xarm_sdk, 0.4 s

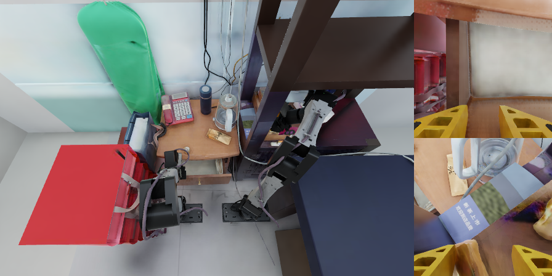R 346 -261 586, 36 55 -76, 84 -55 1, 45. L 205 176 323, 35 3 -94, 4 -100 -2, 24. Camera -95 24 1236, 48 0 -88, -1 -100 0
right.set_servo_cartesian([346.2, -261.5, 586.5, 179.6, -40.9, 57.1])
right.set_gripper_position(406)
left.set_servo_cartesian([205.4, 176.1, 322.6, -178.8, -20.4, 2.0])
left.set_gripper_position(220)

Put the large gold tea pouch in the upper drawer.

right.set_servo_cartesian([368.2, -260.1, 576.0, 183.0, -41.3, 53.9])
right.set_gripper_position(360)
left.set_servo_cartesian([121.7, 167.4, 308.8, -179.4, -1.6, 0.1])
left.set_gripper_position(211)
